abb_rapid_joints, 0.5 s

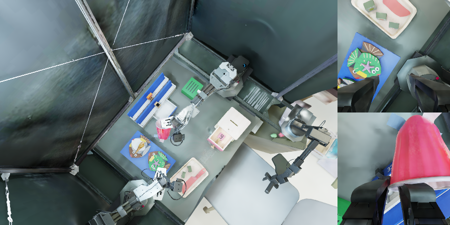R joints -9 20 -8 -12 70 -52, 117 -1 136, 21 9 -97, 65 73 21, 7. L joints -17 -34 31 0 92 42, -44 296 232, -1 0 -100, -51 86 0, 52. Camera -40 195 1511, 14 -17 -97, -78 -62 -1
T_ROB_R: MoveAbsJ [-9.1,20.0,-7.8,-12.3,70.0,-52.0], vmax, fine, tool0;
T_ROB_R: g_MoveTo 7.0;
T_ROB_L: MoveAbsJ [-16.6,-33.6,30.9,-0.2,92.3,42.1], vmax, fine, tool0;
T_ROB_L: g_MoveTo 51.8;

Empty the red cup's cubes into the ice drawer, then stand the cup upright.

T_ROB_R: MoveAbsJ [-8.6,20.1,-8.1,-12.2,69.5,-51.3], vmax, fine, tool0;
T_ROB_R: g_MoveTo 3.6;
T_ROB_L: g_MoveTo 52.3;
